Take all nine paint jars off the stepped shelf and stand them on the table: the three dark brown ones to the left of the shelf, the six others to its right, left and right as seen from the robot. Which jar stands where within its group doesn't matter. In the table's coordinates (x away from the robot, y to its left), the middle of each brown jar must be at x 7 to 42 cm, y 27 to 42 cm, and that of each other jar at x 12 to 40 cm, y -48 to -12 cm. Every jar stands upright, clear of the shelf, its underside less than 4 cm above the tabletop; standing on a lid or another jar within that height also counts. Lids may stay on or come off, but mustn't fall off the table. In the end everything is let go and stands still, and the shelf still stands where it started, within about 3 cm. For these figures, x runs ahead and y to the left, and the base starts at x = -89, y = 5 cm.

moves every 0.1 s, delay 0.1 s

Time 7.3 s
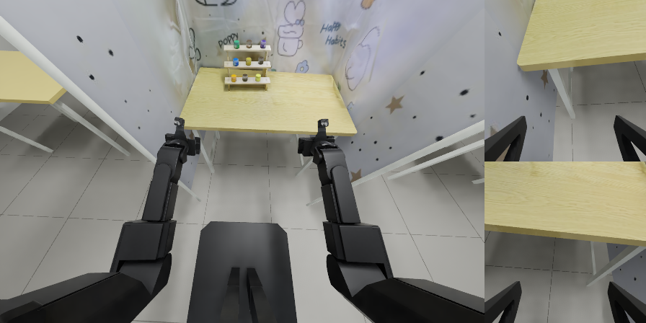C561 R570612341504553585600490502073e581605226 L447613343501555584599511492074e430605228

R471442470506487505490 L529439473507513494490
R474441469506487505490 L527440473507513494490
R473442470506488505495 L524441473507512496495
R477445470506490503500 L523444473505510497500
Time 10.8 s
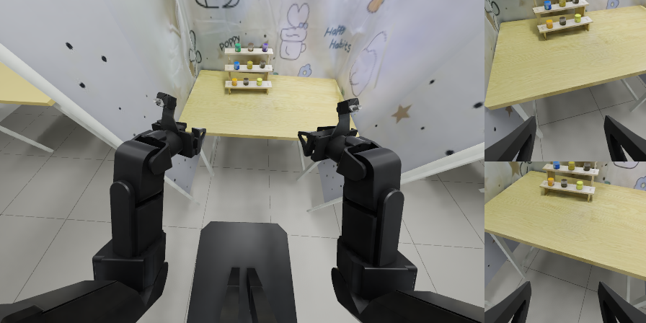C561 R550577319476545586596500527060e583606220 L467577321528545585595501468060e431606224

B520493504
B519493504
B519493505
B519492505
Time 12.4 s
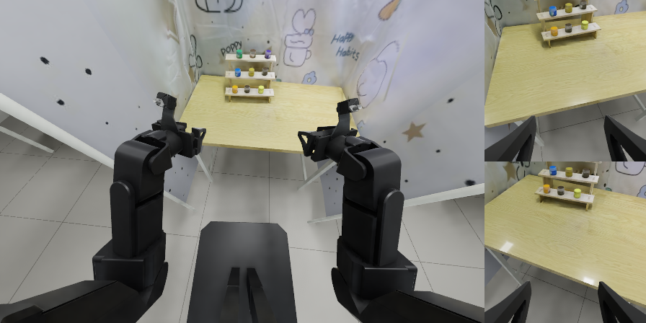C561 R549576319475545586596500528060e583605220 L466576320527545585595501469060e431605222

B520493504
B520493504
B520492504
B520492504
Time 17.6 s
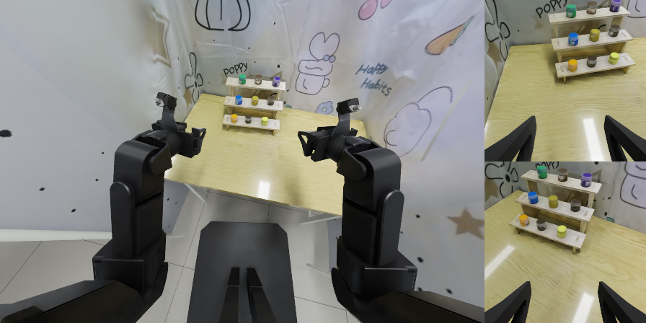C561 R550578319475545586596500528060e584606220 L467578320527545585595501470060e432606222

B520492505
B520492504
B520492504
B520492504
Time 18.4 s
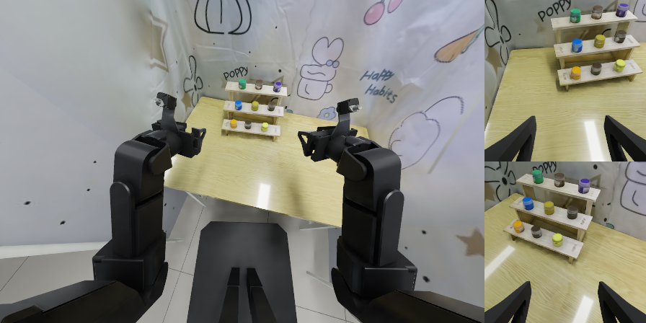C562 R549579318475545586596500528060e582607219 L466579320528545585595501469060e430607223

B519493504
B520492504
B520492505
B520492505
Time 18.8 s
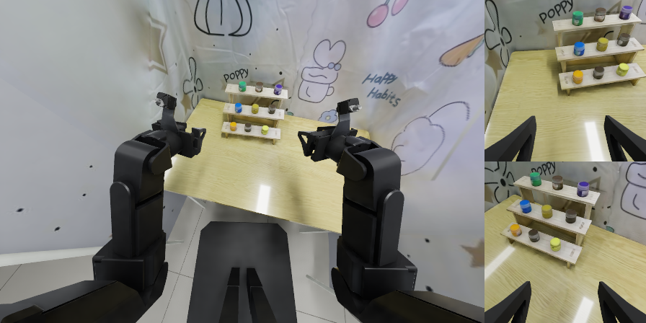C561 R552577322475545586596500528060e585605223 L468577323527545585595501469060e433605226

B520492505
B520492504
B519492504
B519492504
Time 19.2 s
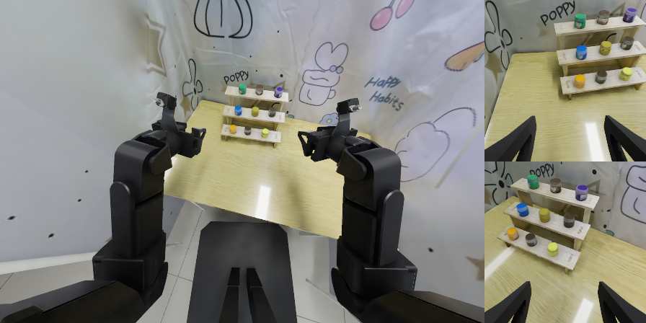C561 R551576319477545586597500526060e583605220 L468576322529545584594501467060e431605226

B519492504
B519493504
B520493505
B520493505
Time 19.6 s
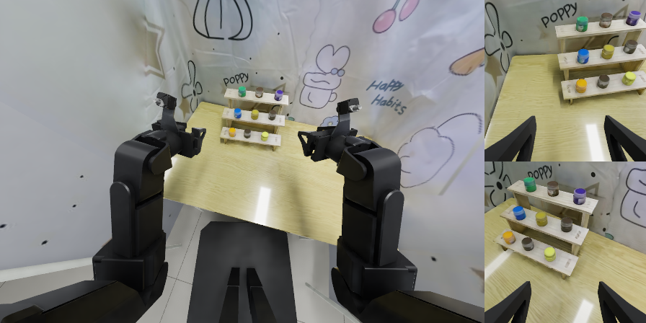C561 R549577319476545586596500527060e581606220 L465577321528545585595501468060e429606224

B520492505
B520492504
B520492504
B519492504
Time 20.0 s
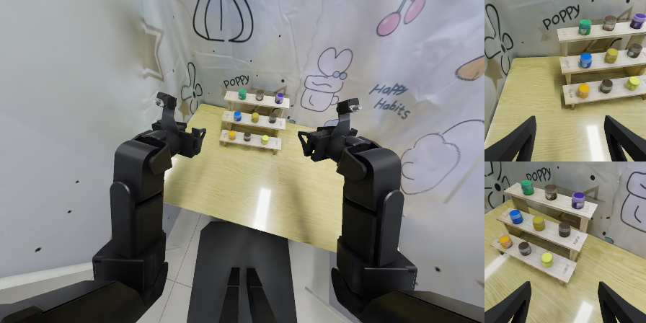C562 R551576318475545586596500528060e584605220 L468576320527545585595501469060e432605222

B519492504
B519492504
B519492505
B515494503
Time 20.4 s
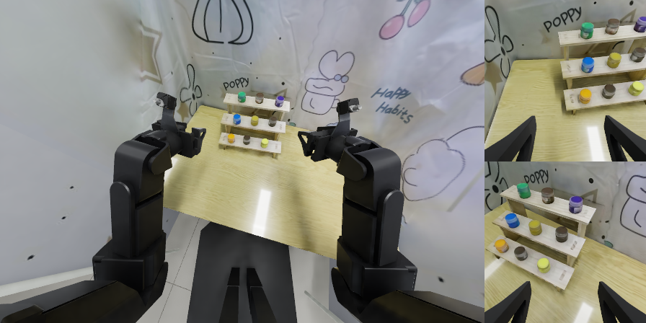C561 R551572319476545586596500527060e583601220 L467572321528545585595501469060e431601224

B510496502
B506497501
hold
hold
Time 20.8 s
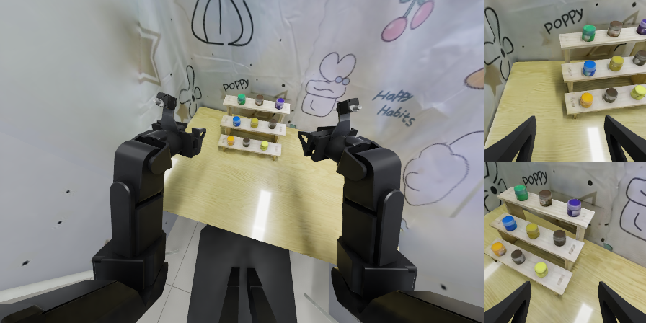C562 R550577315475545586596500527060e583605217 L466577317528545585595501469060e431606220

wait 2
R498500506
R497500511
R494502522499501500500
R492505530497503500500
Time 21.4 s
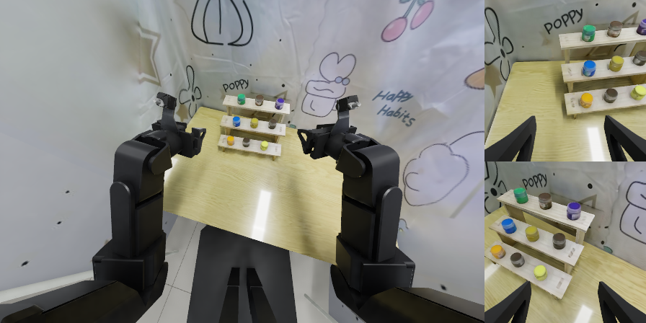C562 R549576318476544586596499527060e581606222 L466577317528545585595501469060e431606220

R488507539494507500500
R487509543491512500500
R482508543490513501500
R482508541489513501500
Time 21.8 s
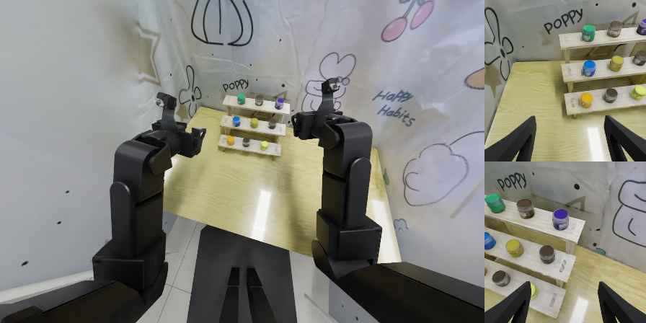C562 R547578334491553584599500510060e571606238 L466577317528545585595501469060e431606220

R483509543489512500500
R483510546489511500500e476483550
R483510541492506500500e490483541
R487509535496502498500
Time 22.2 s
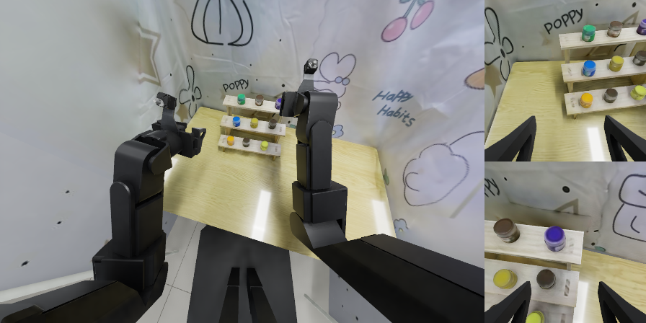C562 R542580351503563578600501495060e560602255 L466577317528545585595501469060e431606220

R492510525497501499500
R492510519
R495504511e505494510
R497502504e506496505
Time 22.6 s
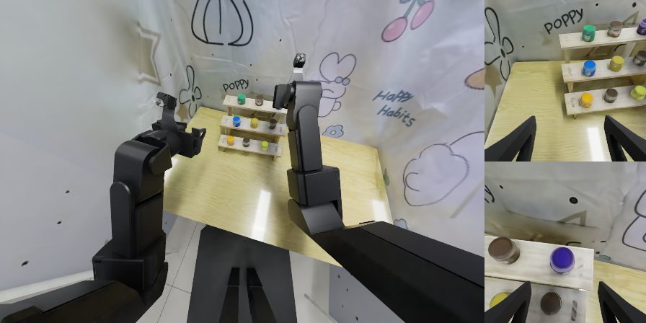C562 R540582359504564577600502493060e559599262 L466577317528545585595501469060e431606219

hold
R503502500
R503502500
R503502500
R502502500
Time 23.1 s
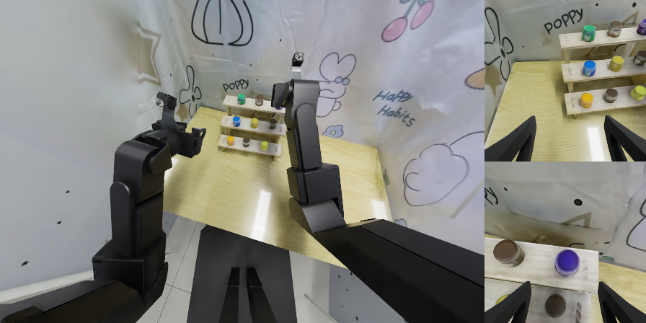C562 R539582359504564577600501494060e560598263 L466577317528545585595501469060e431606219

hold
hold
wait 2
R500508506
R501515513
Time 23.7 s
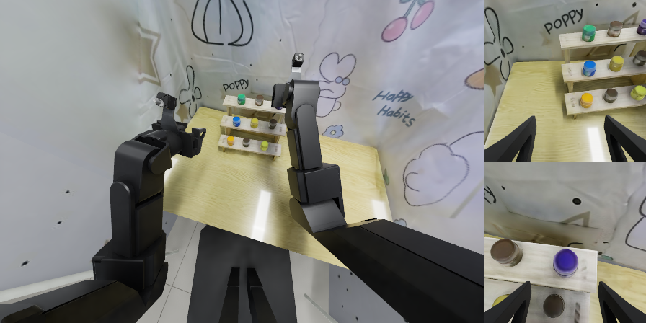C562 R539583360504563577600500494060e560598263 L466577317528545585595501469060e431606219

R501521515
R503518514e510495506
R503512512e512494507
R503508510
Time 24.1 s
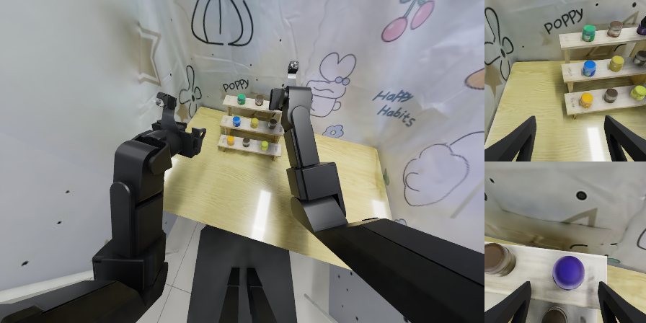C562 R540591365505565576600500494060e562597264 L466577317528545585595501469060e431606219

R499505506
R497504505
R497502506
R497503506e507495506
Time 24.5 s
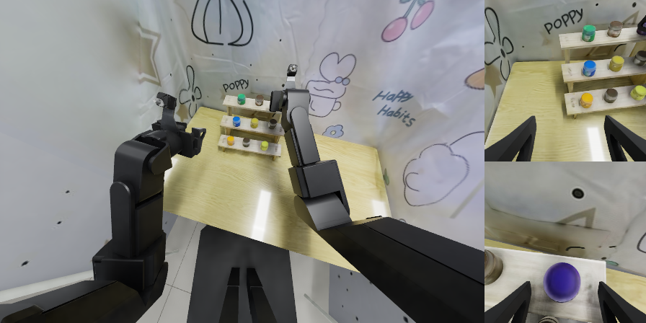C562 R540594367505565576600500494060e564596265 L466577317528545585595501469060e431606219

R497502506e508494507
R501502507
R501501505
R499500503500500500495
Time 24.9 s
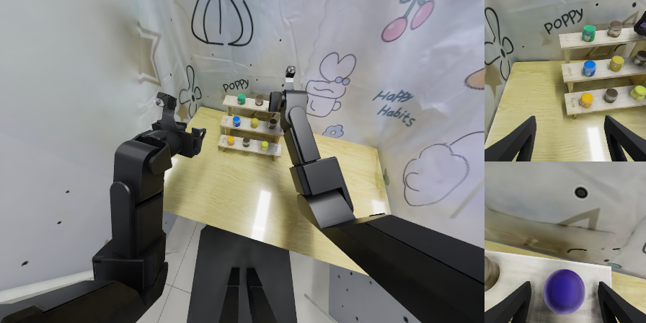C562 R540596368505565576600500494060e566596266 L466577317528545585595501469060e431606219

R499497502501499500495
R498496501501499501490
R499496501500500501490
R499496501500500500490
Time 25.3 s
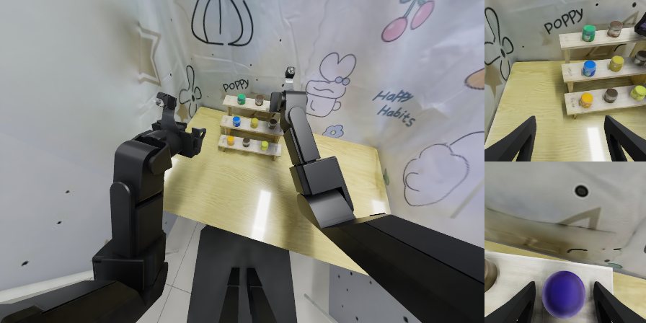C562 R540596369504565576600500494046e566595266 L466577317528545585595501469060e431606219

R499495501501500500490
R499497501501500500490
R499498500500500500490
R499499499500500500490
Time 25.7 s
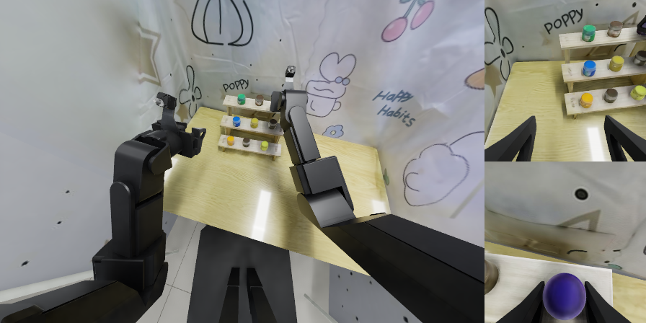C562 R540596369504564576600500494035e566595267 L466577317528545585595501469060e431606219

R499498500500500500495
R499499500500500500495
R499499500500500500495
R500499500500500500505
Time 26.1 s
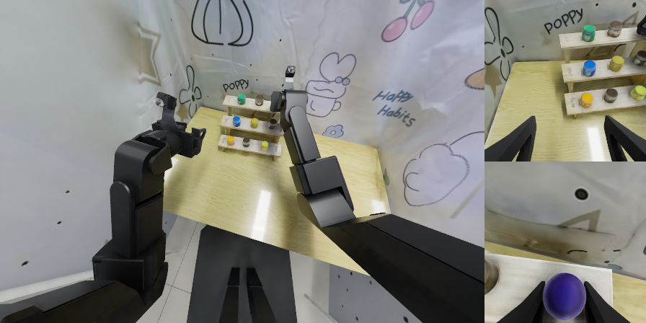C562 R540596369504565576600500494034e566595267 L466577317528545585595501469060e431606219

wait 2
R500494498
R500488496
R504478492
R508470490
R526469486503500500500
